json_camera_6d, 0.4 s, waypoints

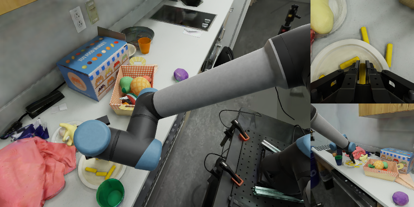R -180 173 624, -15 35 92, 90 -34 28, 11. Camera 631, 0 -63 -77
{"arm": {"position": [-0.180, 0.173, 0.624], "rotation": [-0.416, -0.870, 0.265, 0.896, -0.343, 0.281], "gripper": 0.011}}

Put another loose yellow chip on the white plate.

{"arm": {"position": [-0.179, 0.174, 0.621], "rotation": [-0.418, -0.867, 0.272, 0.895, -0.343, 0.284], "gripper": 0.022}}
